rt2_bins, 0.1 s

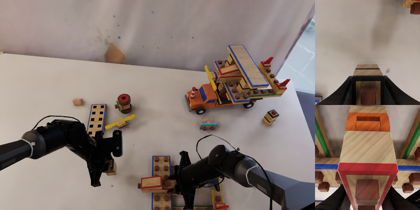R 207 -55 61, -8 52 -85, -99 -14 0, 31. L 234 152 88, 6 -25 -97, -97 -23 0, 31. Camera 2 -36 733, 60 8 -79, 13 -99 0

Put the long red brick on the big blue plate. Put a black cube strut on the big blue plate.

0 128 127 124 129 129 127 255 128 128 128 128 128 128 255
